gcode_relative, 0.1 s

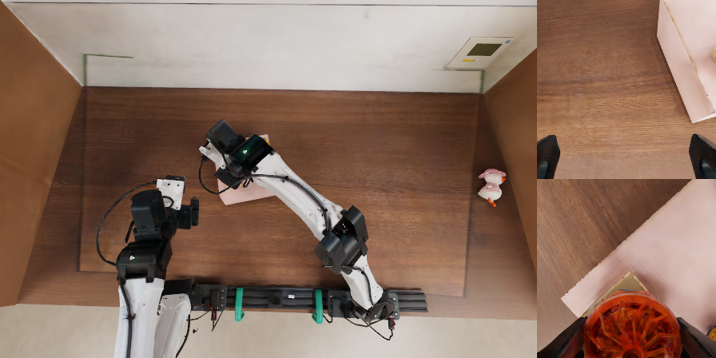R 343 144 174, 18 34 -92, 88 -48 -1, 51. L 253 271 198, 69 7 -72, -4 -99 -13, 80. Camera 66 16 903, 33 2 -94, 3 -100 -1

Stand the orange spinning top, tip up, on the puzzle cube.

T1 G91 G1 X-1.0 Y-1.3 Z1.3 A-0.2 B0.0 C0.0 S66.9
T2 G91 G1 X0.0 Y0.0 Z0.0 A0.0 B0.0 C0.0 S80.1
